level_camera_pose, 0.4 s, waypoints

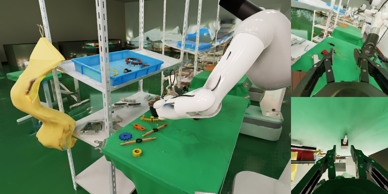R 429 488 1143, -51 66 -56, 74 0 -67, 36. L 236 341 1079, 38 4 92, 88 -31 -35, 50. Camera 551, 0 35 94, 100 0 0
R607622536449566444574500433036 L559585520538504592588469465050

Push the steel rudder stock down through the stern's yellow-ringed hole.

R607624531449565444573499432034 L552574524528491596586457471051
